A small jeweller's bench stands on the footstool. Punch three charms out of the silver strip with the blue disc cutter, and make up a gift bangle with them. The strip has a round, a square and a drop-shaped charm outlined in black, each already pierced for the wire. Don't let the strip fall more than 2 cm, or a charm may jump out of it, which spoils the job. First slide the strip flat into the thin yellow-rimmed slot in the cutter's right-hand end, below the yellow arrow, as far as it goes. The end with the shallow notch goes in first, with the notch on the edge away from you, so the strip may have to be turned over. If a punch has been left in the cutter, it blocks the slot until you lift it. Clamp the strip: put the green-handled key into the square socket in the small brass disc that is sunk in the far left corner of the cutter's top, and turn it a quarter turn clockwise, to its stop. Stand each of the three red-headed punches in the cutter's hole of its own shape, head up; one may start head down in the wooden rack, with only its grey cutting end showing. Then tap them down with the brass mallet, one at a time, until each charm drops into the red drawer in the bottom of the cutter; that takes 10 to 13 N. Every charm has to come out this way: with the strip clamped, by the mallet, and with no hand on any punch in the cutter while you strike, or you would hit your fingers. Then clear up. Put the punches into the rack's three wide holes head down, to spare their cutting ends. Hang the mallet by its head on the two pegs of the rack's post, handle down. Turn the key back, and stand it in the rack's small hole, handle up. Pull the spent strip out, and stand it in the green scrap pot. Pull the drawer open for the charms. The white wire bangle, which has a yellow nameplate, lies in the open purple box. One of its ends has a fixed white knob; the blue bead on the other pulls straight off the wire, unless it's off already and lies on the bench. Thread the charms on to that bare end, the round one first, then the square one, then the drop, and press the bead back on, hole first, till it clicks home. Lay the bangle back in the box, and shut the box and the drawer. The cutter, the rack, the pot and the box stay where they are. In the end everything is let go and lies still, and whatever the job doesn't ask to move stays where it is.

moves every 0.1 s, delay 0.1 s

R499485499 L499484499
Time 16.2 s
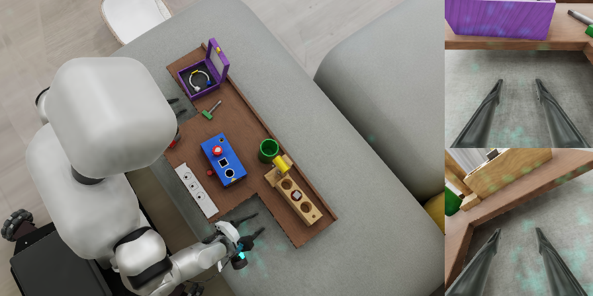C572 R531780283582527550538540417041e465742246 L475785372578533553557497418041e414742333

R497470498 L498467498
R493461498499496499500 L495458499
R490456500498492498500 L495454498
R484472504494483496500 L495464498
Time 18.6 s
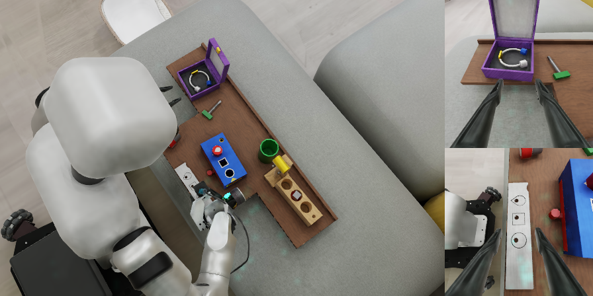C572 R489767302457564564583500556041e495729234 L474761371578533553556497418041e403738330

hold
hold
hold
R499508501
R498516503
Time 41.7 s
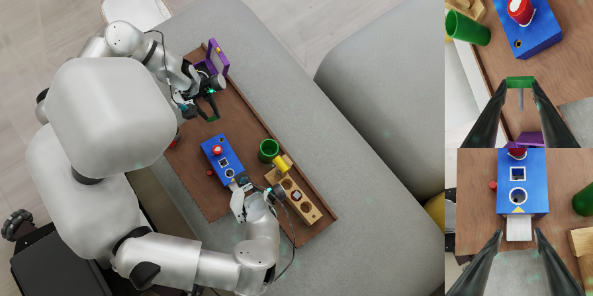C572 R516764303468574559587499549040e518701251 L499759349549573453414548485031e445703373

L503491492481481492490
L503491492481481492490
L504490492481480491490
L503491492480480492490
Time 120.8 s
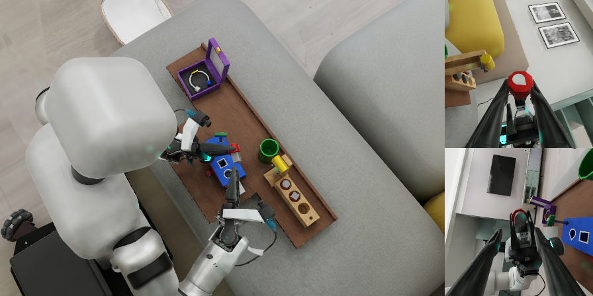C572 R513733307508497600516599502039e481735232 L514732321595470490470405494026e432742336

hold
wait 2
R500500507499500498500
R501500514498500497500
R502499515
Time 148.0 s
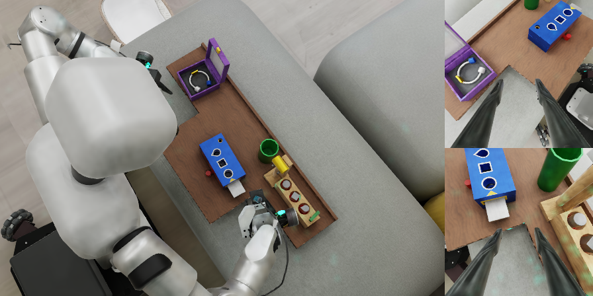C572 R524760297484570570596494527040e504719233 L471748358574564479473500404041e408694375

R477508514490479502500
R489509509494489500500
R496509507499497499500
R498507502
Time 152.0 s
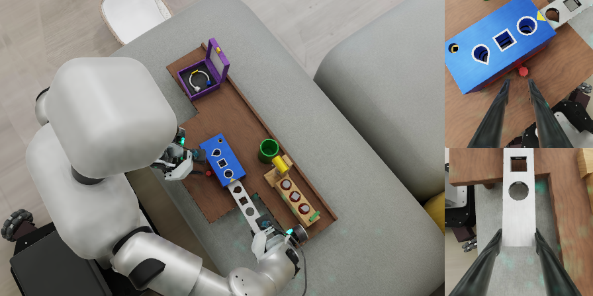C572 R529771278468576556587500549036e512709239 L493767317564576497495500400024e434738350

R509474493501496495490 L503506499
R505461504501492490490 Le493506489
R503465514503485485490 Le490507488
R503474520504481480490
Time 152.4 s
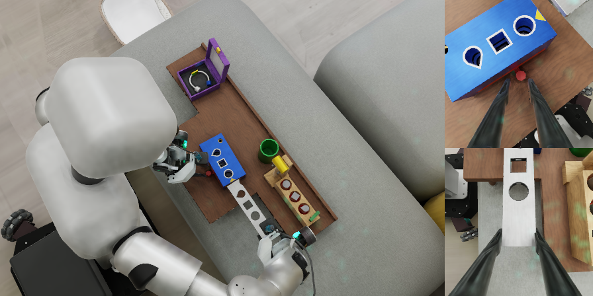C572 R532760276471579554581491557036e513701235 L494769316565576497496500400024e433739346

R502477523505480479490
R503477523505480479490e504483506
R503478523504480479490e504483508 Le491505488
R502477523503479479490 Le490506485
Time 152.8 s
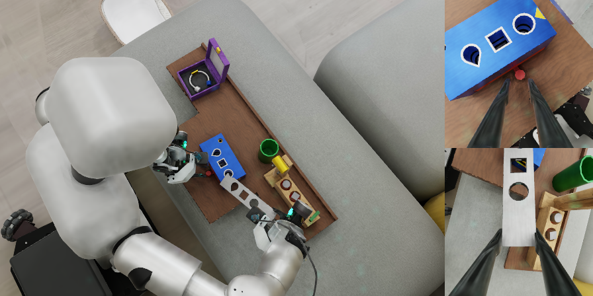C572 R533751285481584551554465577036e514694236 L495769316565576497496500400024e432740345

R502478524504479480490 L498501499
R502478524505479479490
R501479524505480479490
R501479524504480479490 Le492504487
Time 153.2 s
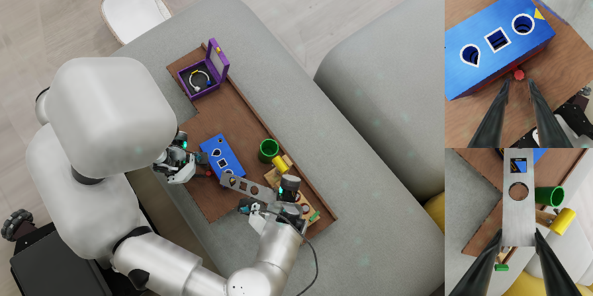C572 R534742294492585552514450585036e515690239 L494769316564577497496500400024e430741342

R501479524504479479490 Le492504486
R501480524504479480490
R500481523504480480490
R500482523504480479490
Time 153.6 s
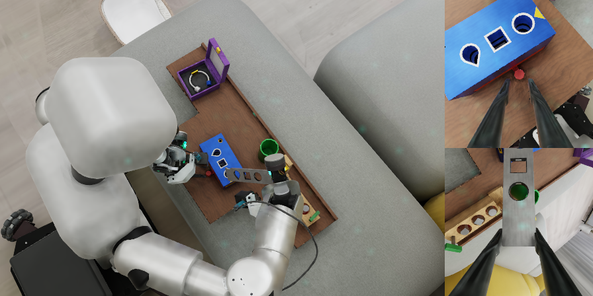C572 R535734304503583556472447580036e516686243 L494769316564577497496500400024e428742340

R500482523504479479490e501488514
R500483524504479479490e501488515
R502484523503480479490 Le496502491
R501484522503480479490 Le496502491
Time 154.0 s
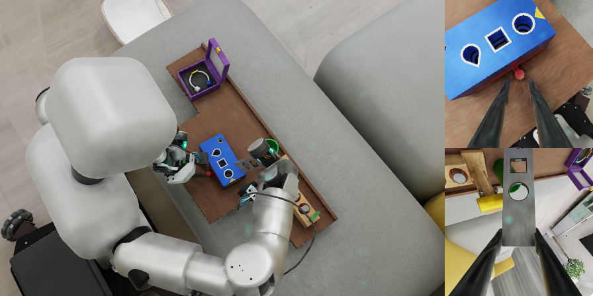C572 R536726314510577563433458562036e517682249 L494769316564576497496500400024e428742339

R501484522504480479490
R501484522504480479490
R501485522503480479490
R501485523504480479490
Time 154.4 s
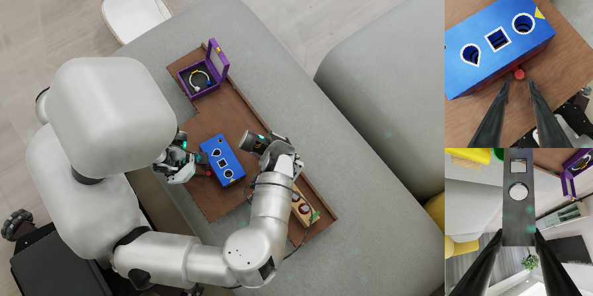C572 R536719324513570571408482535036e517679255 L494769316564577497496500400024e427743337

R501496517503486485490
R500507510501492491490
R500508504500496496490
R500505501
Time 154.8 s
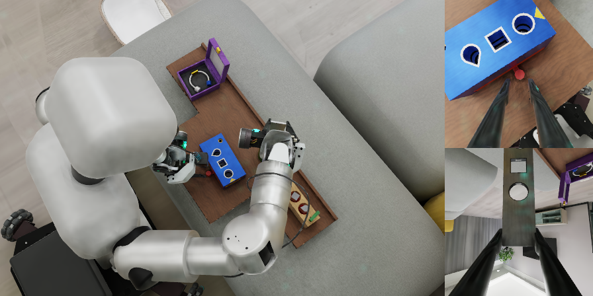C572 R537718330513564576401500517036e517679260 L494769316564577497496500400024e427743337

R500503500
R499503500
hold
hold
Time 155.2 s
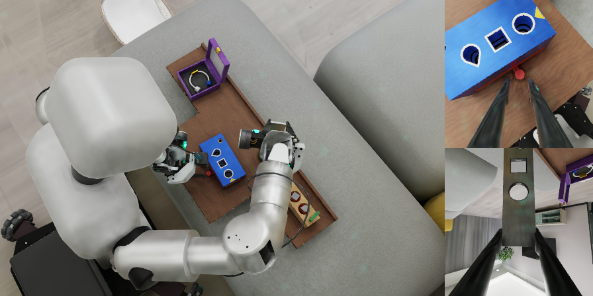C572 R537719330513564576401500517036e517679260 L494769316564577497496500400024e427743337

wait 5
R500502500498500501490
R500504500495500501490
R501505500497500500490
R501505500
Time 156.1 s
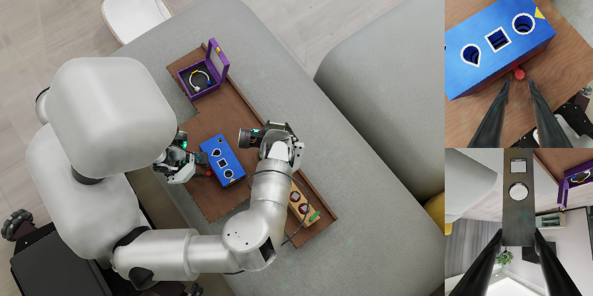C572 R536721330512567573401500516036e517680261 L494769316564577497496500400024e427743337

R501508500499501501490
R501510501
R502517504497500500490
R502523506495500500490
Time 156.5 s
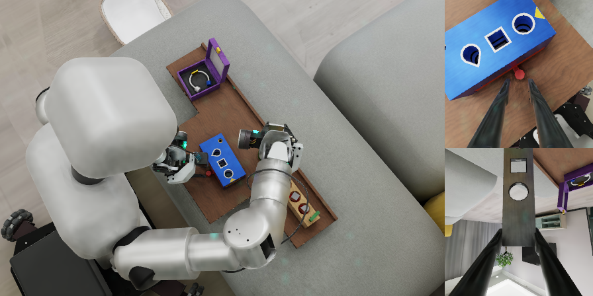C572 R536725331512568572401500517036e517681263 L494769316564577497496500400024e427743337

R501523508493500502490
R501520508492500502490
R501517507492500501490
R502516507492500501490
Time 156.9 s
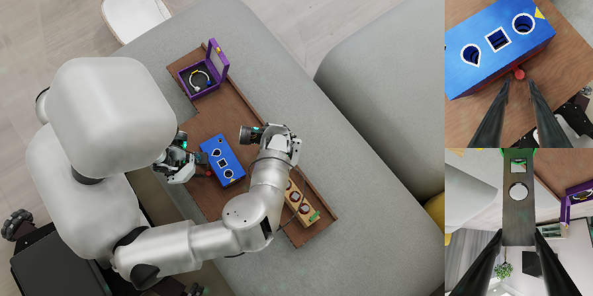C572 R537734334511576564401500516036e516686270 L494769316564577497496500400024e427743337

R501512506494500501490
R500508504496500501490
R501503501
hold
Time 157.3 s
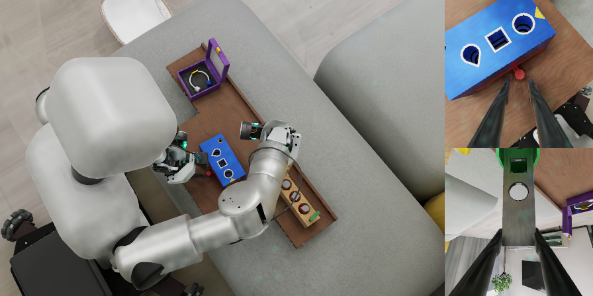C572 R537738336510581558401500516036e515689276 L494769316564577497496500400024e427743337

hold
hold
R501500500500500500514 L503506500
R501500500500501500506 L506511500
R500500500500501500505 L506511500
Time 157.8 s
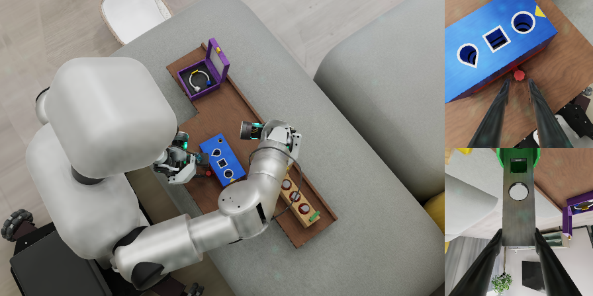C572 R537738336510581558401500516037e515689276 L495771316564577497496500400024e427743336

L505510500
R499491494 L503507501
R498483488 L502504501
R499482488 L502502500
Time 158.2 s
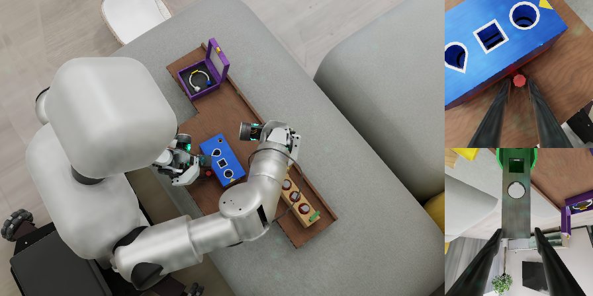C572 R537736334509581558401500516040e515687274 L496774316564577497496500400024e428743335

R499485490
R500492495 L501500501500500500477
R501497499 L500500501500500500477
L500500500500500500487
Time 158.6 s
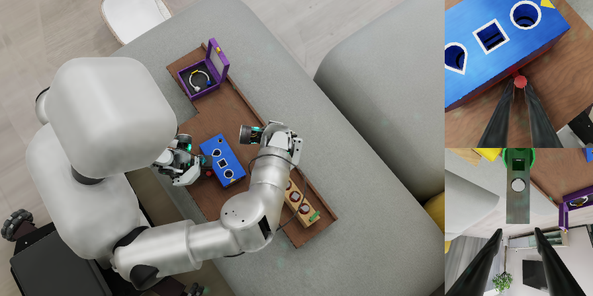C572 R537732331510581558401500517040e516683270 L497775316564577497496500400014e429743335

L500500500500500500487
L500500500500500500487
L494500497
L488500493
L483500490
L481500489
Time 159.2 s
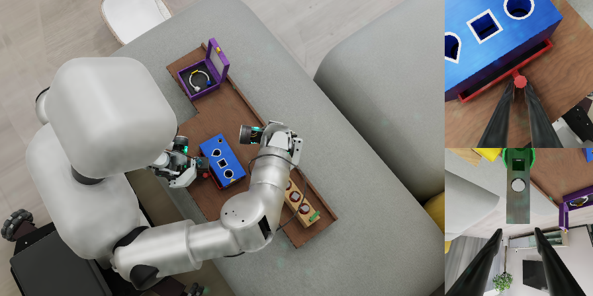C572 R537731331510581558401500517040e516683270 L494775314564577497496500400014e426743335

L481500489
L482500490
L486500492e485500490
L489500494e487499489
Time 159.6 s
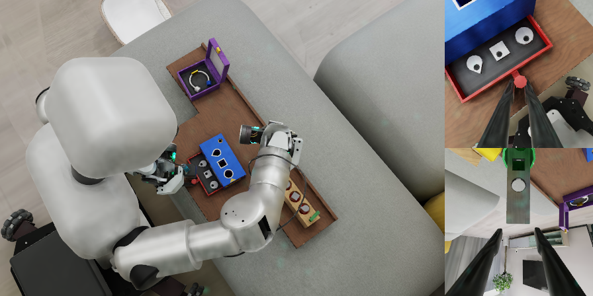C572 R537731331510581558401500517040e516683270 L486775310564577497496500400014e421743333

L494500496
L498500499
hold
hold
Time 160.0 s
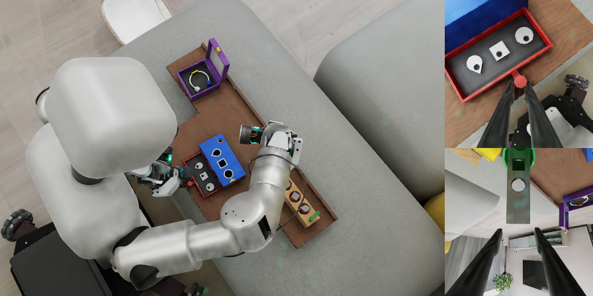C572 R537731331510581558401500517040e516683269 L484775309564577497496500400014e418743331

R497502497500506506486 L500500500500500500514
R494503495500513511486 L500500500500500500514
R491504493500518515492 L500500500500500500510
R489505491500521518500
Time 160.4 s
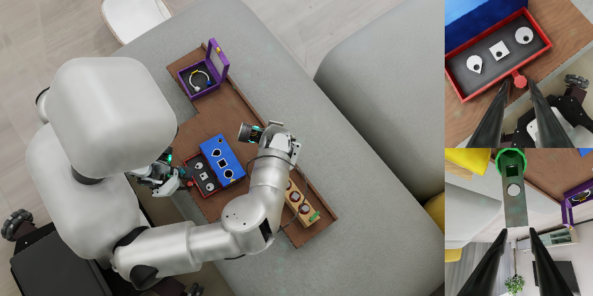C572 R535732329509582556405489531027e516683268 L484775309564577497496500400026e418743331

R489505491500522518500 L497491500
R490505492501522518500 L493482500
R490506492501522518500 L493483517500496500491e488498503
R489506491500522518500 L495486533500493500491e487497508
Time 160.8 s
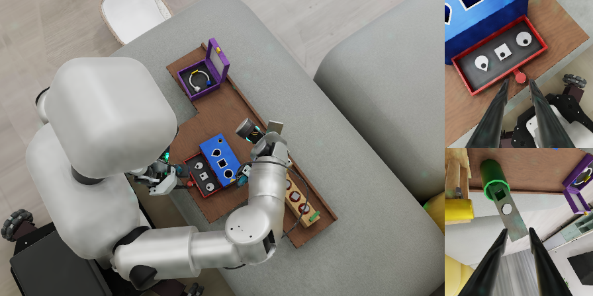C572 R530735325504584554428465560026e518685263 L483770310564576498497499400024e416742332

R489505491500521519500 L498491548501490500500
R490505491501522518500 L500495557501488500500
R490505491501522518500 L501495560501488500500
R489505491500522519500 L501495560501488500500
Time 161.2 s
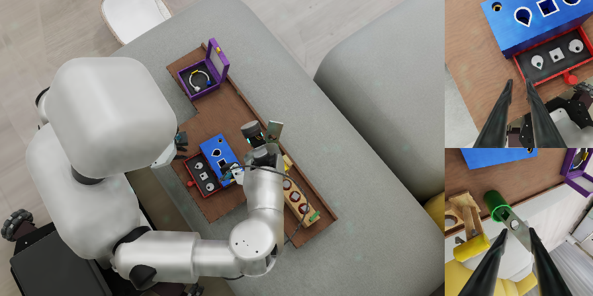C572 R526737322499584554464449579026e518688258 L482766331564577507513499401018e412741339

R489506491500522518500 L501495560501488500500
R489506491500522518500 L501495560501488500500
R490506491500522518500e499499490 L502495560502487500500
R490505491501522518500e499496491 L502495561502487500500
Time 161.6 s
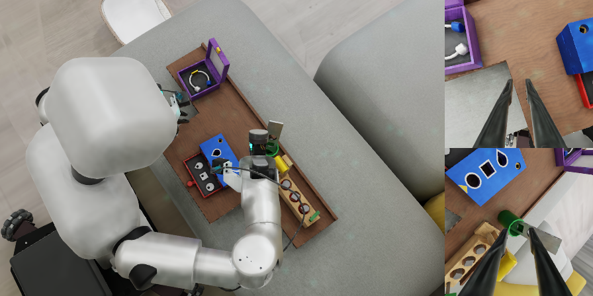C572 R521739318494583555508445583026e519692253 L482764356561577519531499405018e412738348

R491504490500522517500 L501494560501488499500
R490505490500522518500 L501494560501487499500
R489505491500522518500 L502497551501489500500
R489505491500522518500 L503499542501492500500
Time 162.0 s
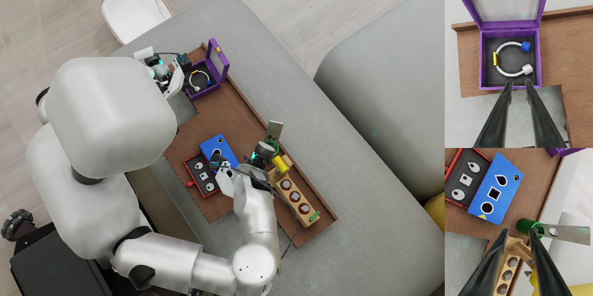C572 R516741314490581558550453573026e518692248 L483763381557577530548500412018e416735354

R489505491500522518500 L503505524500496500500
R490506491500522518500 L504509509
R490505492500522518500 L503506502
R489505491500523518500
